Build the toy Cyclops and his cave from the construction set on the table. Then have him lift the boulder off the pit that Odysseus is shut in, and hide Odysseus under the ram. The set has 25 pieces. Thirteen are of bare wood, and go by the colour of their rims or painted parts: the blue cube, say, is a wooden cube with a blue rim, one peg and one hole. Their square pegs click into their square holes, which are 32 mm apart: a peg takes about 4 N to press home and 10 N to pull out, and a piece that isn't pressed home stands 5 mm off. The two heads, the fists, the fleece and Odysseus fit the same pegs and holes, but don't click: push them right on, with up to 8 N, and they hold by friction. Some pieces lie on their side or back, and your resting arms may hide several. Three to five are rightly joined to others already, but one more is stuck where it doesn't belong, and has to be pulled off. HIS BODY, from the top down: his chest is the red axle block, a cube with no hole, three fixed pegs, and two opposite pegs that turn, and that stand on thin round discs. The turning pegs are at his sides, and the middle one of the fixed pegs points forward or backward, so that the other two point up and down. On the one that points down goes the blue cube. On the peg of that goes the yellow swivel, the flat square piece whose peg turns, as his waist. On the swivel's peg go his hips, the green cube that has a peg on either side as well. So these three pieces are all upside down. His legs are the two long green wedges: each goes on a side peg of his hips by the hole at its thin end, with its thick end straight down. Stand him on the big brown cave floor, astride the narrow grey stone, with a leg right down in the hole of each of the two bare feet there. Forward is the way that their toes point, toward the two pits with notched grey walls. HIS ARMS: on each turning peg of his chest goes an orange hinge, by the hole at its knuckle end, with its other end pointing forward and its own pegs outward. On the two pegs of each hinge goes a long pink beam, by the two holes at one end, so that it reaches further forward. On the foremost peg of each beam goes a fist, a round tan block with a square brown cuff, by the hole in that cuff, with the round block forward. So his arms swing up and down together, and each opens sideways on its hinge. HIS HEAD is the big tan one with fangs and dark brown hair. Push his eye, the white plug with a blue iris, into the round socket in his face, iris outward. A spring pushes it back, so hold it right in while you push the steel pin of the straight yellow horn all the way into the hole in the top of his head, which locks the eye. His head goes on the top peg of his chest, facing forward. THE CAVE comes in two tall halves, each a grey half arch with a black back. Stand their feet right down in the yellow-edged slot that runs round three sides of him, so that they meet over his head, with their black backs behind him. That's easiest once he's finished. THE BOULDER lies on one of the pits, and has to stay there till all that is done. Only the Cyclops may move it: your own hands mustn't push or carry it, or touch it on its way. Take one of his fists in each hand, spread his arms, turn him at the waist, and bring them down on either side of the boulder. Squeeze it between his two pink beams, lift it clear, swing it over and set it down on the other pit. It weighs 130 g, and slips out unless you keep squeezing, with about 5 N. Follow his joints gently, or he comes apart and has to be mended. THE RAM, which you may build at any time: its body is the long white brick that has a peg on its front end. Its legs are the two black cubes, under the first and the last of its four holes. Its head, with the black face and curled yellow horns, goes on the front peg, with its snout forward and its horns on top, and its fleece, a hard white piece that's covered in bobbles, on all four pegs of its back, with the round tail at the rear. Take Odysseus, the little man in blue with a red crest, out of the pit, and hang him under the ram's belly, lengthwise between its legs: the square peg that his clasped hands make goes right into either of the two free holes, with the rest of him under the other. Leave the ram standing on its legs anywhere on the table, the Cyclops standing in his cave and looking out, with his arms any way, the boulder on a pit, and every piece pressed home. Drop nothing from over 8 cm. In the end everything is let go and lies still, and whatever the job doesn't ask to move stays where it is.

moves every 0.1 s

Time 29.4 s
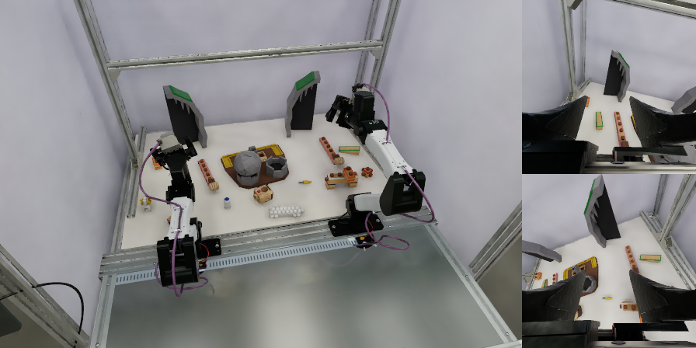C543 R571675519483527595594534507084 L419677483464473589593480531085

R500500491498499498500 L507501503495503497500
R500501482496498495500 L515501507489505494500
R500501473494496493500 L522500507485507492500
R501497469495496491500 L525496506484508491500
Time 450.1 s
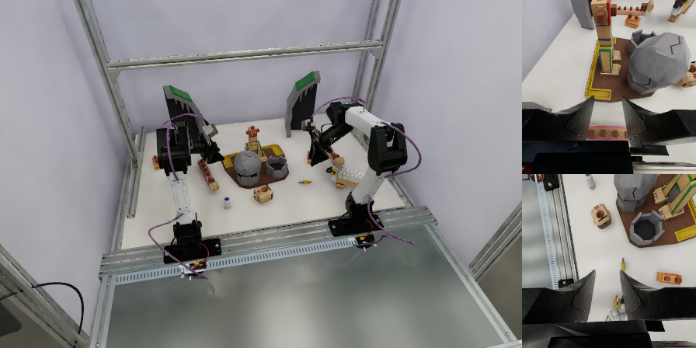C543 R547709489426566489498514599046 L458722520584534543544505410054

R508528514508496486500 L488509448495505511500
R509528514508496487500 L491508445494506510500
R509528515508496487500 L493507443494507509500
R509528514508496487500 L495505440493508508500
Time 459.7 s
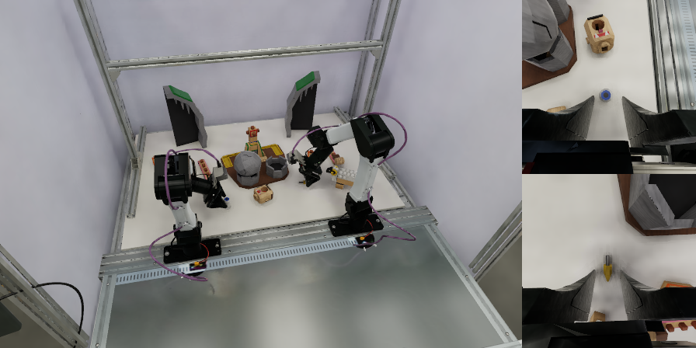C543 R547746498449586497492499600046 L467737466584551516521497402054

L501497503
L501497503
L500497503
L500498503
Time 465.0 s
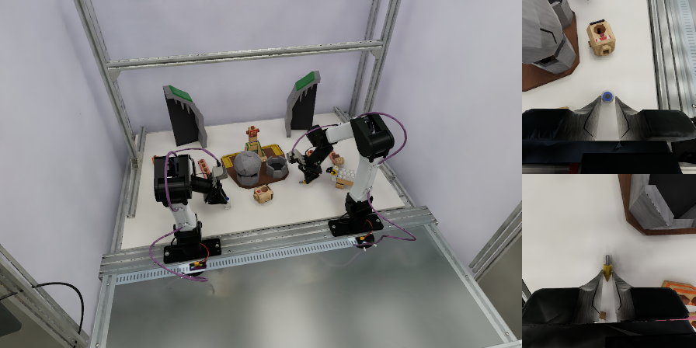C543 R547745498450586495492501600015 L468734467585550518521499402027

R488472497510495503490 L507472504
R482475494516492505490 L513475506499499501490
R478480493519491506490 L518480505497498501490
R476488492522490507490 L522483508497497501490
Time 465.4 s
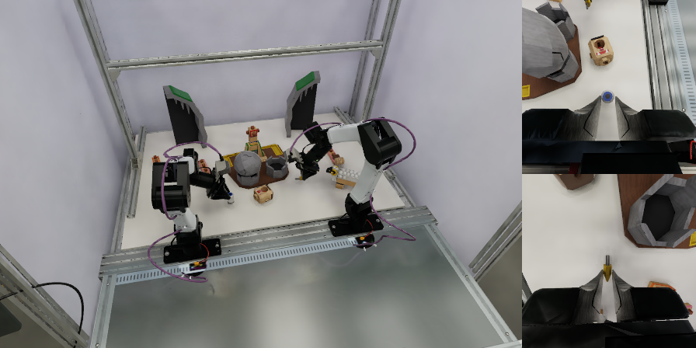C543 R541738495447584501483487598015 L472728466586549516520499402027

R475494492523489508490 L522485514499495502490
R473494495525489509490 L523486519500493503490
R471491499527489510490 L525487522501492504490
R469488501528489511490 L530485525502491503490
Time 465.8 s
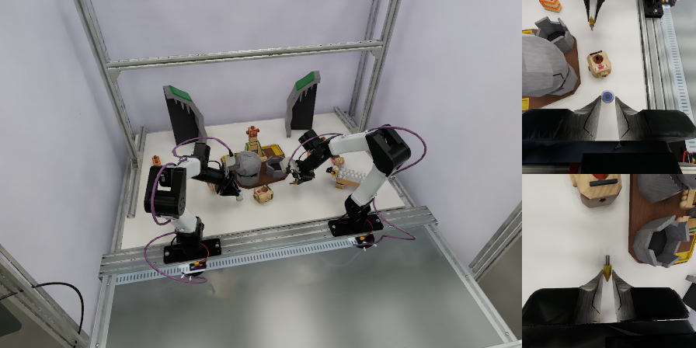C543 R536739490442581507472472592015 L480725467586549515519497402027

R468487502529489512490 L533483528503489503490
R477487506523493510490 L523485527503489503490
R478487507523494510490 L525482531504488502490
R478486508522494511490 L526480533505488501490
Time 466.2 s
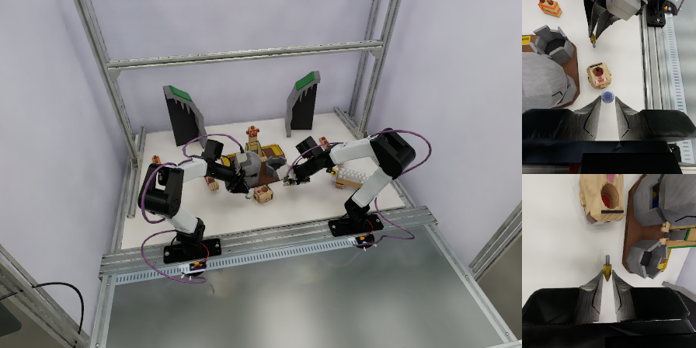C543 R529738488435575516465452581015 L490723470584551517522495403027

R479487505521493510490 L528479533506489501490
R479488502520493510490 L529481530506490500490
R481488505518495510490 L524483530507489500490
R483489504517496509490 L521486528507490500490
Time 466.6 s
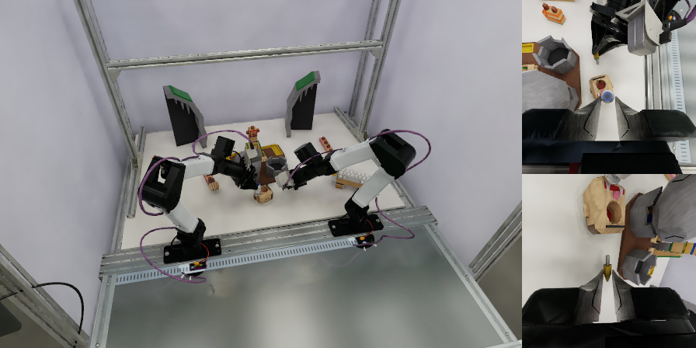C543 R524739486431569520462441571015 L498722473583552519525495403027

R485490505515497509490 L518486526507490500490
R489490506512498507490 L512485525507491499490
R492495505510499506490 L510486524508492499490
R494499504508499505490 L508487524509493499490
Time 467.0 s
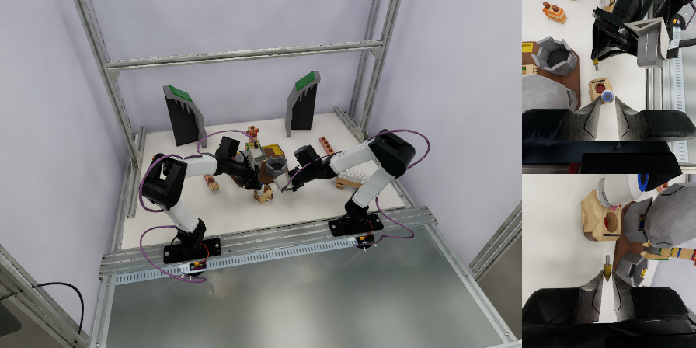C543 R522738487428565523462435566015 L501722474582553521528493404027

R495503502507499505490 L509490523509494499490
R495504502507498505490 L509491522508494499490
R494502502507498505490 L509492521508494499490
R493499503507498506490 L508493520508494499490
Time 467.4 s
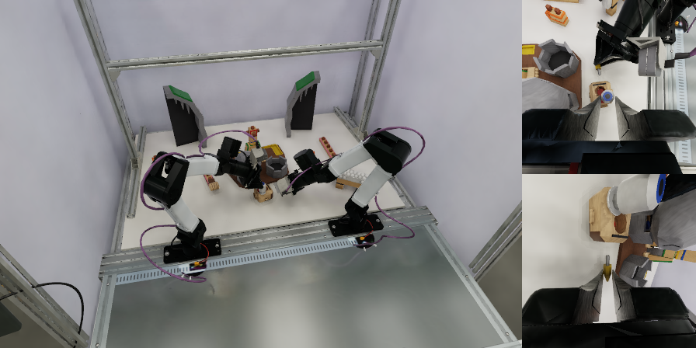C543 R521741487428565524462434564015 L502723475582552522529494404027

R494496502507499506490 L506493518508495499490
R495494503506499505490 L504493517507495500490
R496493502506500505490 L502493515506495500490
R496493503505500504490 L502494514506495500490
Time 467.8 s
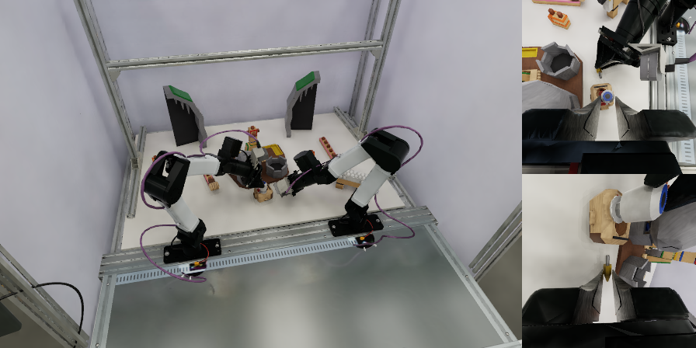C543 R521742487426563524462432562015 L503722476583551523529496404027

R497494502505500504490 L502494514506495500490
R498495502504500504490 L502494514506495500490
R498495502504500503490 L502494514506495500490
R498496502504500503490 L502495514505495501490
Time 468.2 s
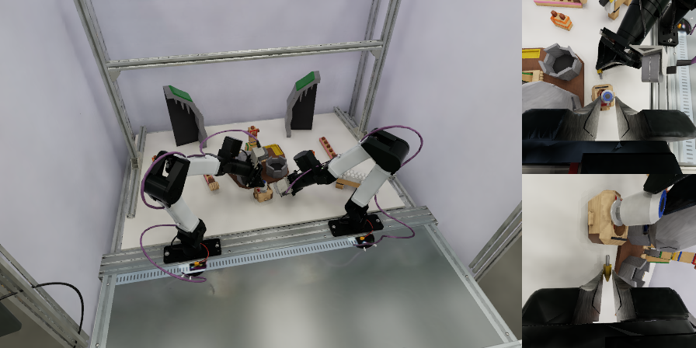C543 R520741487426563525462431562015 L504722477583551525530497405027

R498496502504500503490 L501495512504496501490
R498495501504500503490 L501496510503496501490
R498495502504500503490 L501495510503496500490
R498494502504500504490 L501495510504496500490
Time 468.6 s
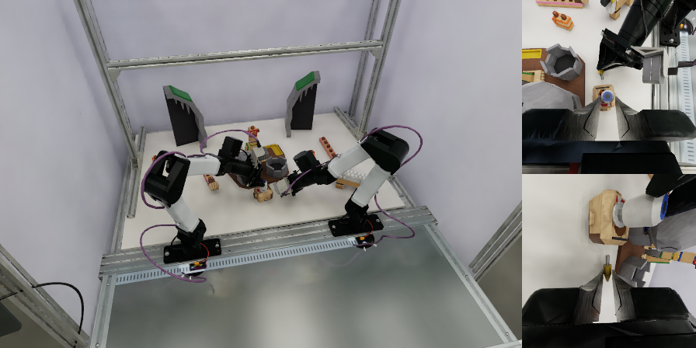C543 R520742487426563525462431562015 L504722477582551525531498405027

R498494502504500504490 L501495509504496500490
R498495502504500504490 L501496509504497500490
R498495502504500504490 L501496508503497501490
R498495502504500504490 L501496508503497501490
